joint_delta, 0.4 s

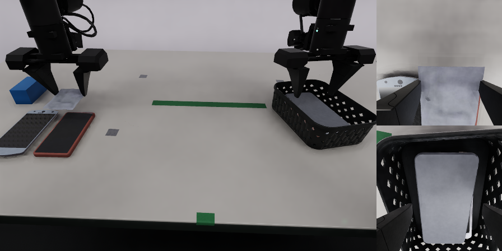R joints 9 126 86 -60 0 1, 355 -258 69, -14 -3 -99, 17 -99 0, 79. L joints -7 114 72 -43 2 -6, 357 285 57, 2 0 -100, -1 -100 0, 63. Camera -100 10 302, 81 1 -59, 2 -100 1

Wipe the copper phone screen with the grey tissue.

R500500500500500500501 L471404358561495471495
